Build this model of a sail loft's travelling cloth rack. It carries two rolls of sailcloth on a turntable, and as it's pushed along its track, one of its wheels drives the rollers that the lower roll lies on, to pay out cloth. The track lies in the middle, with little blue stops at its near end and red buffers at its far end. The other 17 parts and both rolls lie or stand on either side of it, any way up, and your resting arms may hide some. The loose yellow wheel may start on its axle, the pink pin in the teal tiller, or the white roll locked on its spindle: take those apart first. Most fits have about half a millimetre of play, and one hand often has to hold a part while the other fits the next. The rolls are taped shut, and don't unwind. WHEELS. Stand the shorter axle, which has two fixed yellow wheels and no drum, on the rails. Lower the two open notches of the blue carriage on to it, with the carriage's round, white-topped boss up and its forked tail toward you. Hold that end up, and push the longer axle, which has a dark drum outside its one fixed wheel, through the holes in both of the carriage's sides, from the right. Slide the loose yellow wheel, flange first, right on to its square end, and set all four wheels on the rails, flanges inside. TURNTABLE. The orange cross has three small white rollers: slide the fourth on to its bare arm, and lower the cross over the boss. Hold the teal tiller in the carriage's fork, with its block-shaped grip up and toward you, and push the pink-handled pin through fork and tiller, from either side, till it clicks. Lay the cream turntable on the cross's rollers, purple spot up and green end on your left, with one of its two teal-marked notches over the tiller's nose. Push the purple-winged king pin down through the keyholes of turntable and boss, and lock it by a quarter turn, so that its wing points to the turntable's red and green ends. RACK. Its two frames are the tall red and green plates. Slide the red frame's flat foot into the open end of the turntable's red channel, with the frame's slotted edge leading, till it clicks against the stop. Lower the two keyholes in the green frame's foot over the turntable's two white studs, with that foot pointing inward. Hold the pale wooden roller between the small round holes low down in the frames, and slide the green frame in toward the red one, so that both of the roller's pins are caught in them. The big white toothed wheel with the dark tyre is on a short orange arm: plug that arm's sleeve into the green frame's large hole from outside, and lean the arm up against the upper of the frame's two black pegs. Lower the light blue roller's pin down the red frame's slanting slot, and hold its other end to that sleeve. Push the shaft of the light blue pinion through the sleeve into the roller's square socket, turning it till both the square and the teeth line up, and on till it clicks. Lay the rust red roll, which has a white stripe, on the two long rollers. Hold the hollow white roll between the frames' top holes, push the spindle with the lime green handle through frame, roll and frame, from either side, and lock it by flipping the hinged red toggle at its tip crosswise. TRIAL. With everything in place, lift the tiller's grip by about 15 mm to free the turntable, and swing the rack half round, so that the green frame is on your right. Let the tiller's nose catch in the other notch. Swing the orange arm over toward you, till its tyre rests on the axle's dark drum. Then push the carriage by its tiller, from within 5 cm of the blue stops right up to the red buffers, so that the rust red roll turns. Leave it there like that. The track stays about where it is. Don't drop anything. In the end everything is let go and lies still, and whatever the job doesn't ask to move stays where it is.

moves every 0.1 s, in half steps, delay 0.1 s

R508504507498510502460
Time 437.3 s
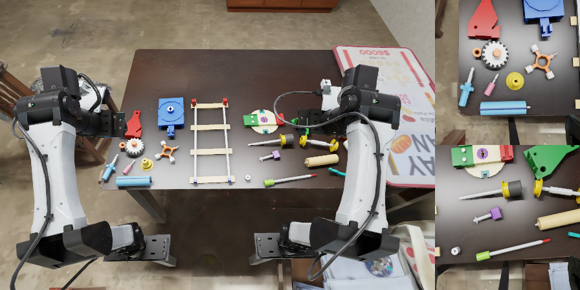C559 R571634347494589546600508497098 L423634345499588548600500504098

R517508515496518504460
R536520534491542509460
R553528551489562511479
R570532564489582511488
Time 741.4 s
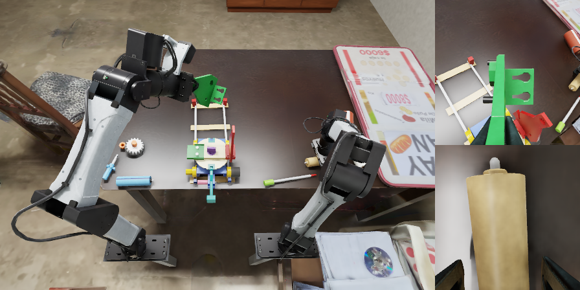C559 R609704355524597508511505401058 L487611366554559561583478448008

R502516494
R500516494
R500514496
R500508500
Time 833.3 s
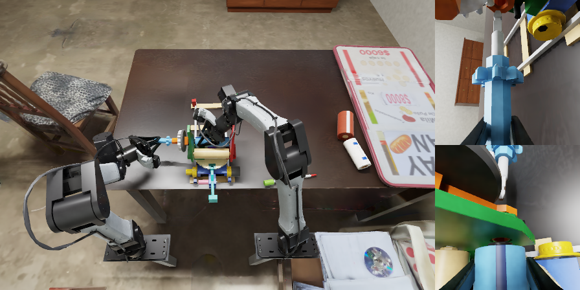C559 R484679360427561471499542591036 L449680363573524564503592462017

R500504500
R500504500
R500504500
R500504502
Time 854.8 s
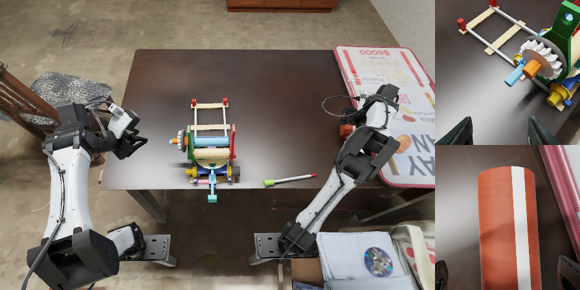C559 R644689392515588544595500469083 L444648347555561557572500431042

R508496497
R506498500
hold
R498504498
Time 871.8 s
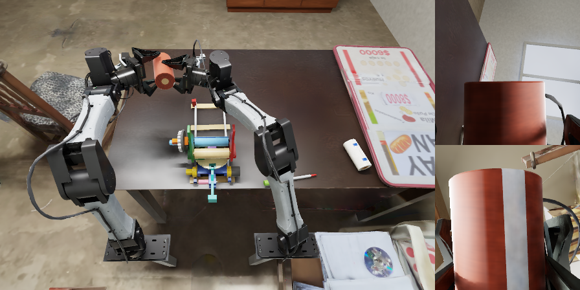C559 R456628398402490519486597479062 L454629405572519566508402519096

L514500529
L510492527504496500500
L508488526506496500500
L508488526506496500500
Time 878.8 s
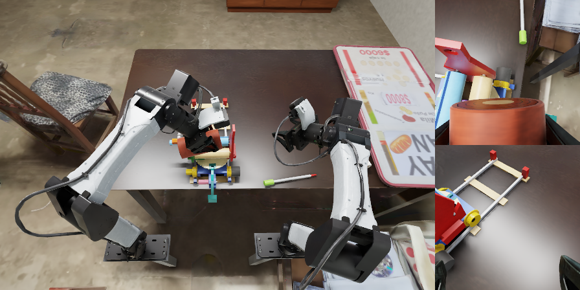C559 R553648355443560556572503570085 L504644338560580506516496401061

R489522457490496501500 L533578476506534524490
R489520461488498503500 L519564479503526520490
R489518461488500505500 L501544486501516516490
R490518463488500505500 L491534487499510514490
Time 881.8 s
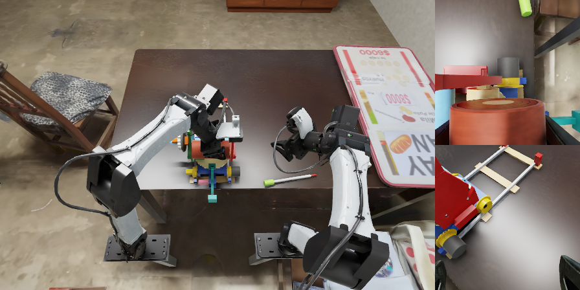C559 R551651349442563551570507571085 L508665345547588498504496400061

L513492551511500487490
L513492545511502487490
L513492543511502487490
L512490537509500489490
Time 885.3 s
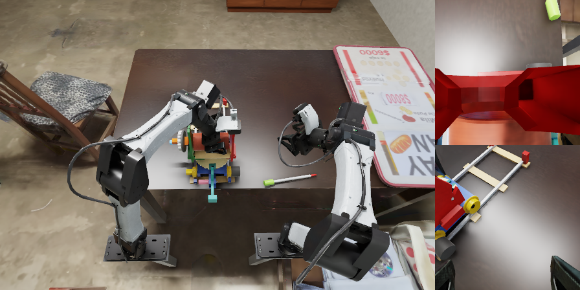C559 R558651354445563554575508566072 L509670355552585501503499400086

R543502521502504496500 L494492496
R543502521502504496500 L494492496
R547506521500506496500 L486482497
R549508519500506496500 L478470497
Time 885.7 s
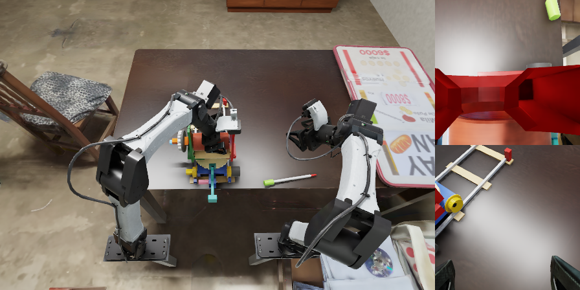C559 R567651358449564557578507562072 L509670355552585501503499400086

R566510522500508496500 L470454496
R582514525498510496500 L466440496
R608522525498514496500 L465430490504500500500
R624530522496514496500 L467424484
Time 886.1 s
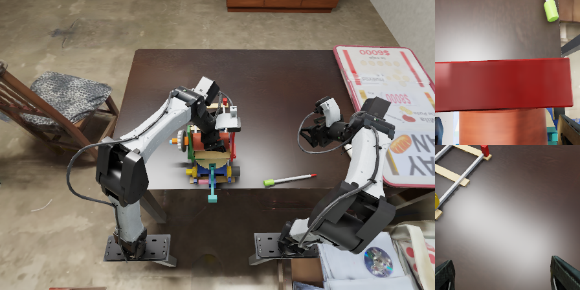C559 R581653363455565561583506555072 L508665355553585502502501400086

R635538511496516496500 L478412467504500496500
R639542505494516496500 L487400459506502494500
R634548491494514498500 L492386442505504492500
R633550483494514498500 L494374434507504488500
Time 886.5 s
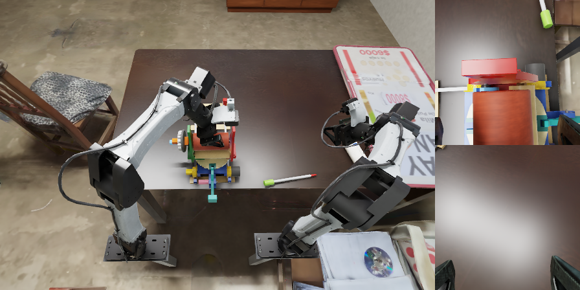C559 R607659365466567566590504543072 L506652353555584506502506400086

R624564470494514500500 L497368418505504486500
R618572464492512503500 L494368404503504486500
R606588459494510502500 L510404409493502488500
R600598460494510502500 L525444414482500493500
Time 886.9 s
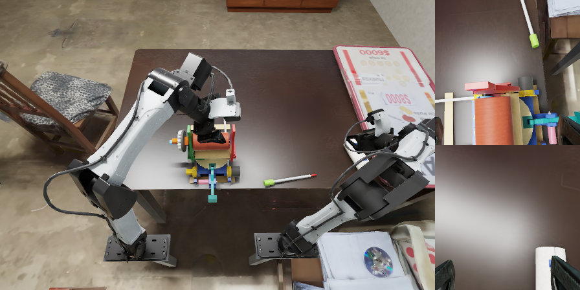C559 R630670360474569567595505532072 L508631343562578510498514401086

R585602456496508502500 L554514430464498502500
R580600459498508500500 L573560447454494509500
R566586462500504498500 L584588459451492513500
R554574466500504498500 L584602469451490517500
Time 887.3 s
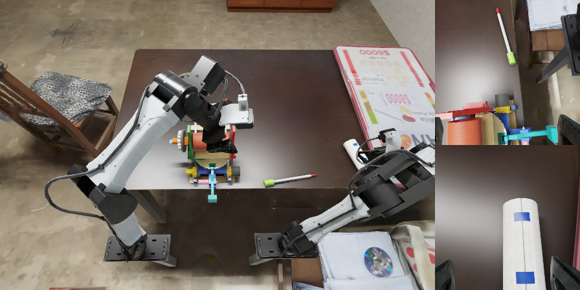C559 R645686352478570567597507524072 L519634332561579497496500400086

R535554476 L576596469457488517500
R519540485 L570588469461488515500
R506524494 L566588466465488516500
R496516498 L566590462465488516500
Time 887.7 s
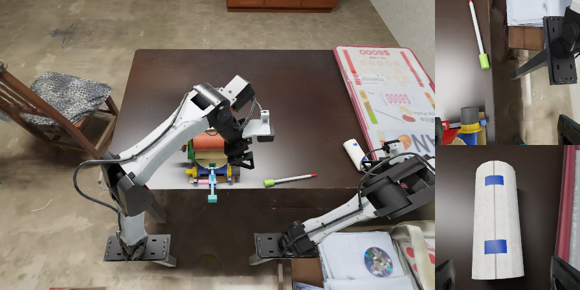C559 R651692349480571568597505523072 L530646326555582484498482402086

R492512501 L569606453465488520500
R490512499 L571616447465488524500
R490512499 L568632470480486529500
R488514499 L564642494494484532500
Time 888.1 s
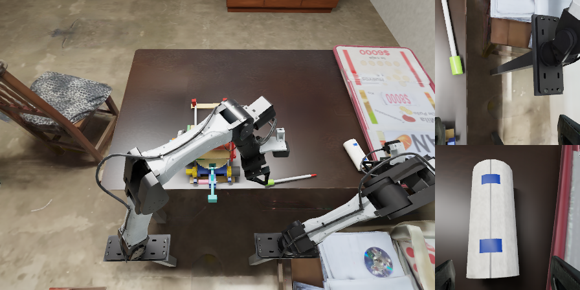C559 R651692349481571568597504523072 L541660317546584473503468405086

R490512499 L550650535516482535500
R492508499 L543652569536480536500
R492504499 L533632584544482531500
R494502498 L530610586548484525500
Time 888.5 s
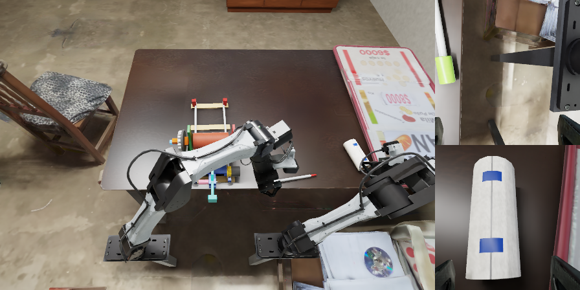C559 R651693349480570568597504524072 L548683320532593481512476404086

R494502498 L521576573541486517500
R494502498 L514554557533488514500
R494502498 L507532542523490509500
R494502498 L504522532516492507500
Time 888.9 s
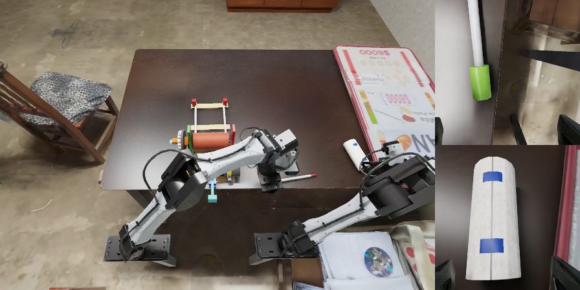C559 R651693349480570568597504524072 L550691327527596496515491402086

R494502498 L502520524510492505500
R496502498 L501520520508494505500
L501520516506494506500
L499520516506494506500
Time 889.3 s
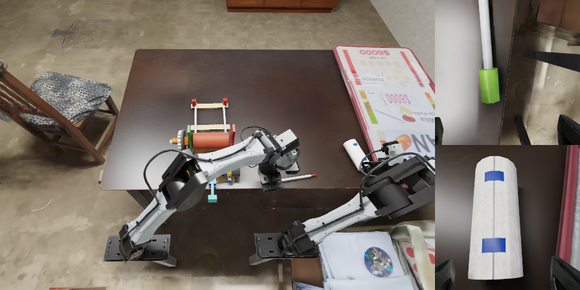C559 R650693349479570568597505524072 L551692328526596498516494402086

L499518512504494506500
L499512508504496504500
L500504504
hold
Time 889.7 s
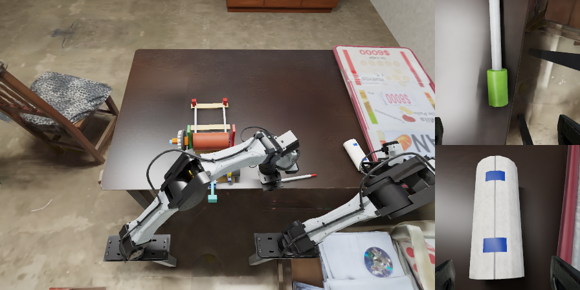C559 R650693349479570568597506524072 L550694330524597501519497402086

hold
hold
hold
hold
L500498500498500500460
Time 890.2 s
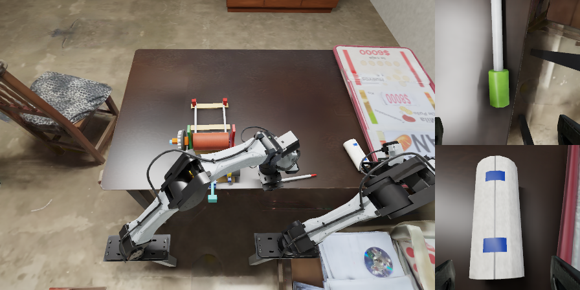C559 R650693349479570568597506524072 L550694330524597502519497402086

L500498500498500500460
L500500500498500500475
L496504498498500500495
L494506496
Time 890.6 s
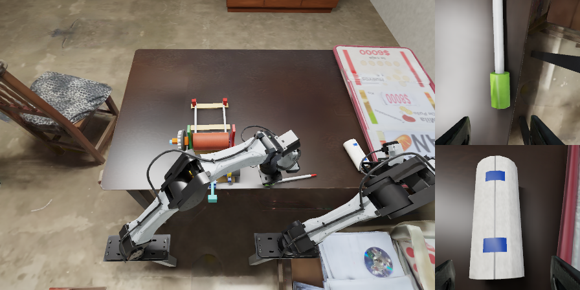C559 R650693349479570568597506524072 L551693330525597502519497402043

L494506496
L496506496
L496506496
L496506496
L496504496
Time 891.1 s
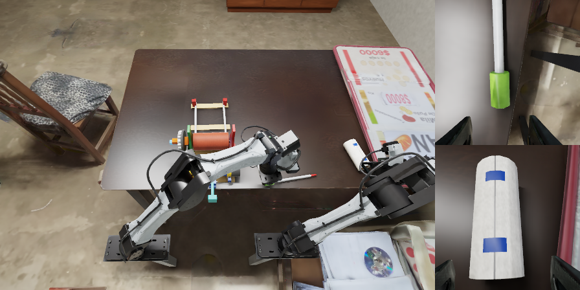C559 R650693349479570568597506524072 L551694330524597502519497402043

R493508510 L502514500
R489516519498500498500 L508522503
R486528527 L514534505
R486534531496502496500 L514544505
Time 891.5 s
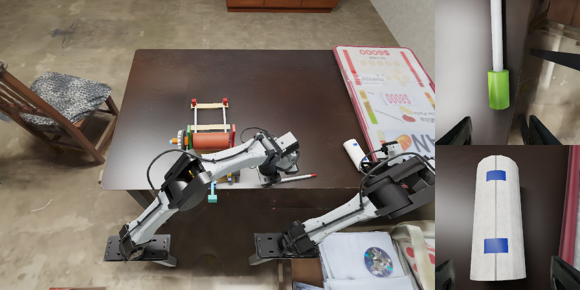C559 R649695350478570568597507525072 L551696330524597502519497402043

R492532531496504494500 L512550503
R502530526495504492500 L510546501
R509526519497506492500 L510536501
R511526515497506492500 L512528501
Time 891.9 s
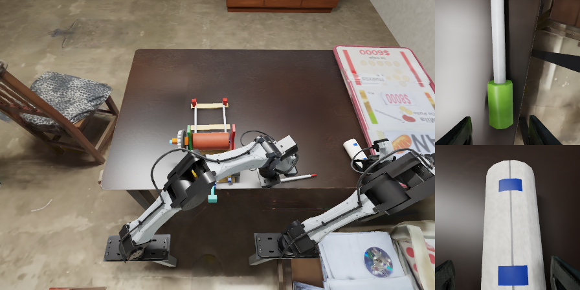C559 R646698354477570567596508525072 L552702331524597502519497402043

R509526513496504494500 L510528499
R509522509496504494500 L508524497
R509520511495504492500 L506526496
R509518513497504492500 L508526495
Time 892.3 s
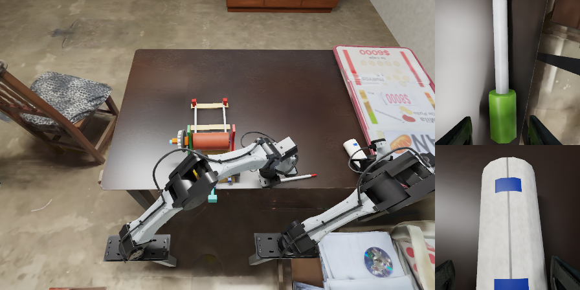C559 R646700356477570567597509525072 L553704331525597502519497402043

R509518511497504492500 L506526496
R506518508496502494500 L506522496
R506516506496502494500 L504518494
R508512503496502494500 L504514494
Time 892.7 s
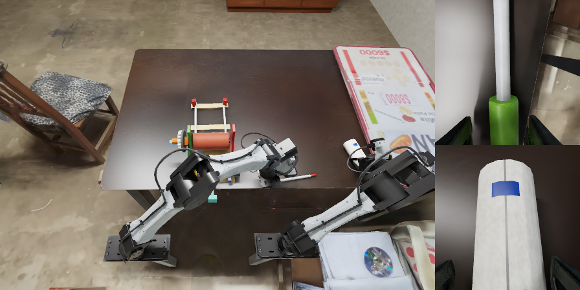C559 R645701357477570567597508524072 L553706332525597502519497402043

R508508503495502492500 L504512494
R510508503495502492500 L502512494
R510508503497504492500 L502512494
R508506503498502494500 L502512494
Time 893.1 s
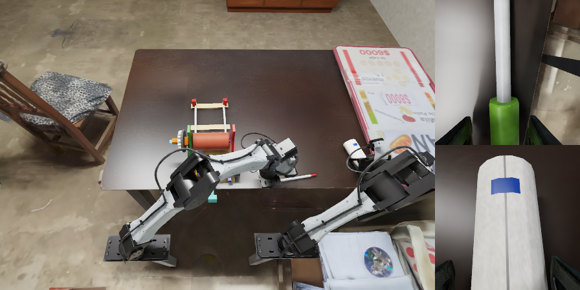C559 R646702357478571567597507524072 L553706332525597502519497402043

R506504502 L502508494
L502504494
hold
hold
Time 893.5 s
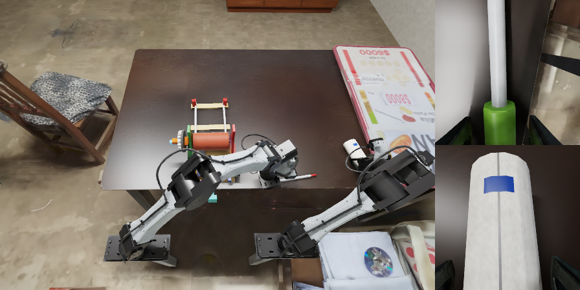C559 R647702357480572566597506523072 L553708331524597501519497402043

hold
hold
R498500500500500500460 L500498502500500502460
R498500500500500500460 L500498502500500502460
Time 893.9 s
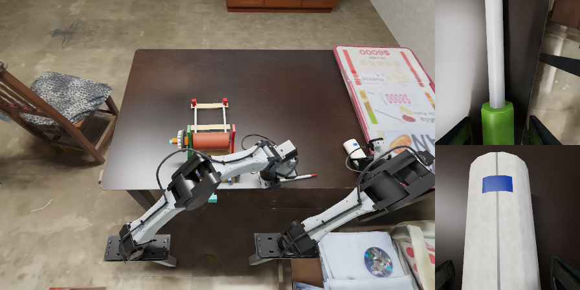C559 R647702357480572566597506523053 L554708331524597501519496402020

R498500500500500500460 L500498502500500502480
R498500498500500500460 L500498502500500502482
R498500500500500500460 L500498502500500500482
R498500498500500500460 L500498502500500500482
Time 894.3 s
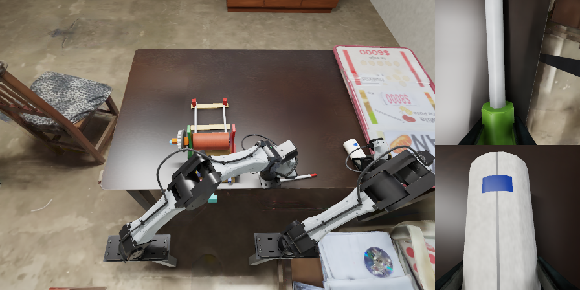C559 R647703357480572566597506523049 L554708331525597501519496402019

hold
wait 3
R498482500 L500482500
R498466500 L500466500
R496436504 L496438502
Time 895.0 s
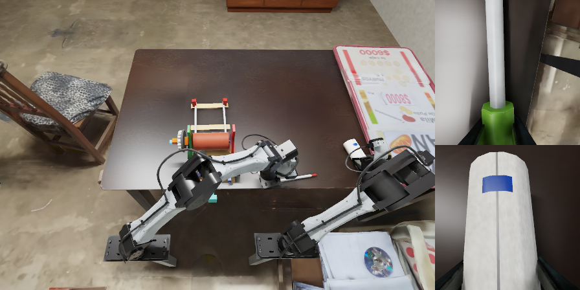C559 R647703357480572566597505523049 L554707331524597501519496402019

R493408508502498500490 L494412506
R472384532502494500490 L480392507506500500490
R455364555504490498490 L466376508510502499490
R427358579506486498490 L444362508514502501490
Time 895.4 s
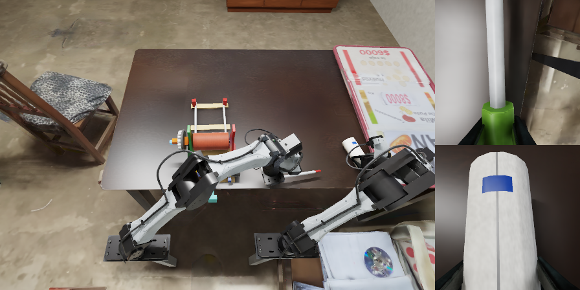C559 R643697360476573564596509526049 L554698331523597501519496402019

R404364590504482500490 L435334514520504499490
R387376585502482504490 L427310523528506494490
R385380580502484504490 L420306529532506492490
R380380566502486506490 L392326531532506494490
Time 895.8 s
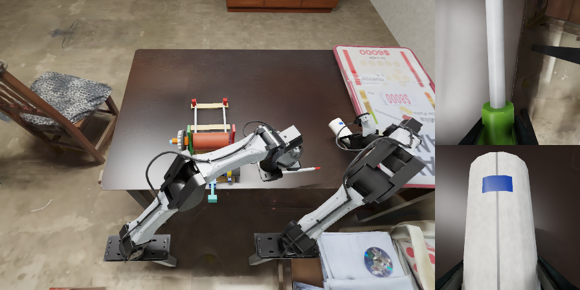C559 R624684376466572560592511538049 L547680330523597505516501401019

R380376560502486504490 L372346528532506498490
R375372552504486504490 L347368524532506502490
R371372546504486502490 L335384519530506504490
R366374533504486504490 L331396517530508504490
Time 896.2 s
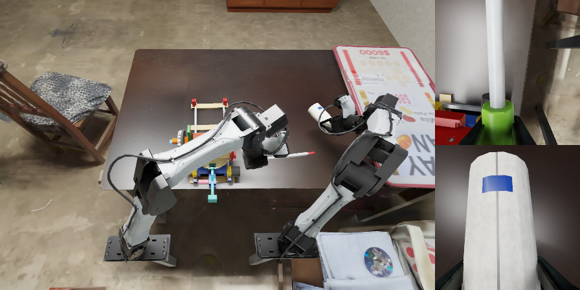C559 R602674386457572555586515548049 L528660333525596515515512402019

R363376525504486504490 L331402517532508504490
R363376513504486504490 L329418515532510502490
R360376505504486504490 L324434511530510504490
R359376493504486504490 L320452510528510504490
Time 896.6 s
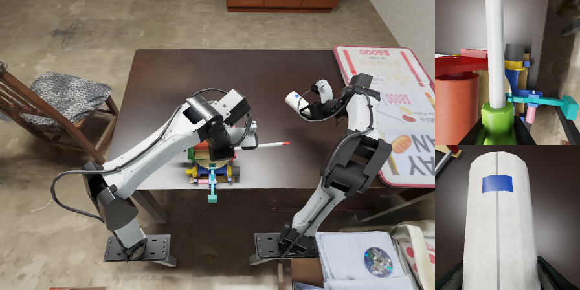C559 R578663390448571548580519557049 L503649335525594524513522403019

R359376483504486506490 L322464511528510504490
R362376471504486506490 L326474507526512504490
R363378463504486506490 L334476503526516502490
R367380450504486506490 L344476500526520500490
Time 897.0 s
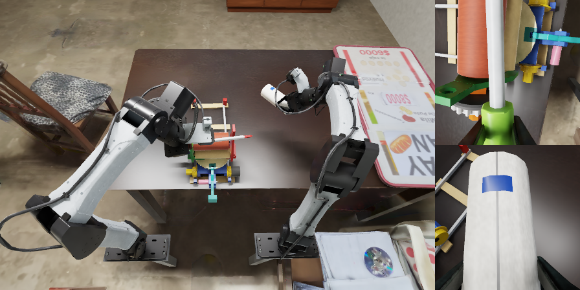C559 R553652388441570539572524566049 L473645339521592534515531406019

R368380440505486508490 L350478498524522500490
R371382428505486508490 L366484499524526500490
R377382422505486508490 L380490498522528501490
R382382411505486508490 L396498501518530501490
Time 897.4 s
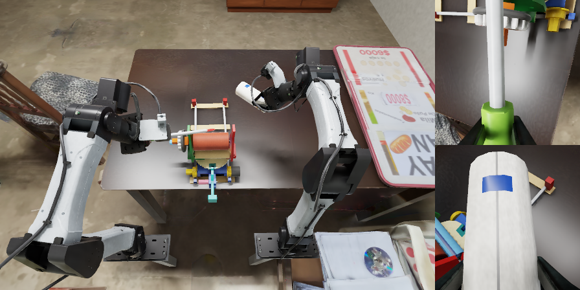C559 R529642379434569530562528573049 L445643341520589541516539409019

R388384403503486508490 L406500504518528501490
R399392392503484508490 L415506513516528501490
R409398388505482508490 L417510521516526499490
R433434392512470501490 L440514532518524499490
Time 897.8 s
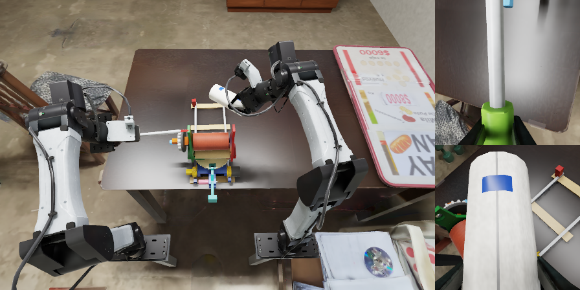C559 R509632364429568519552533579049 L427646344522588543512541410019

R452464403520458497490 L461512541522520501490
R475508417532444494490 L487502541524518502490
R487546423537430490490 L498502538522514503490
R492554430540426493490 L504502524516510501490
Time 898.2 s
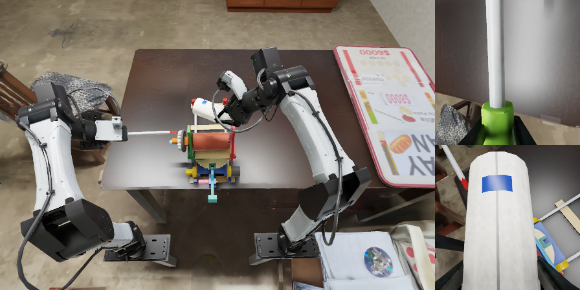C559 R502636351430571506534526590050 L421649349525586545506545411019

R488536441544426501490 L505502514512508499490
R489508453541438507490 L505498508510506499490
R489488461539450512490 L504498504510504499490
R490468475531466514490 L506498504508504499490
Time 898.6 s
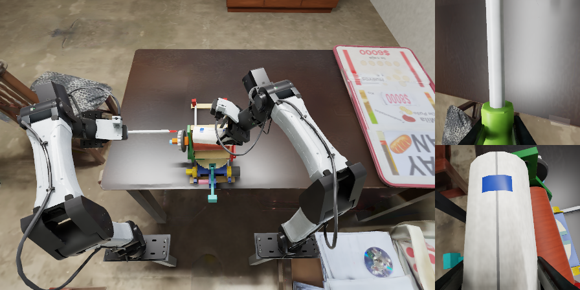C559 R501648344434574492507517598050 L421649350525585546504547412019

R493460482525478514490 L506498502508504497490
R493456490519486515490 L506494502508504499490
R493458490517490515490 L504492500508502499490
R493458490515492513490 L504490498506502502490
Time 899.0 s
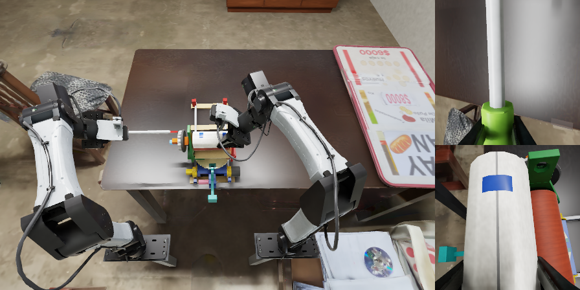C559 R501648343434574491500512599050 L421651351527584547503548412019

R493458490513492513490 L502490498
R496462494511494511490 L502490498
R496472498508496507490 L500494498
R496482502506498506490
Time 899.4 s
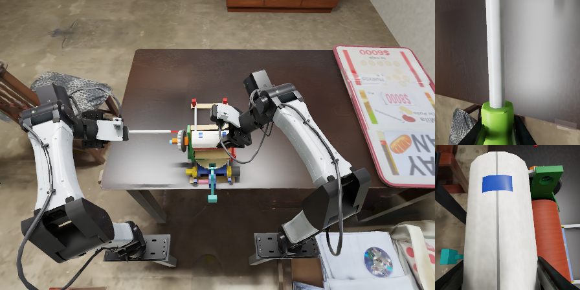C559 R501644341431571492496508600050 L422649351526583549503550413019

R498486504
R498488504
R500492504
R500496502
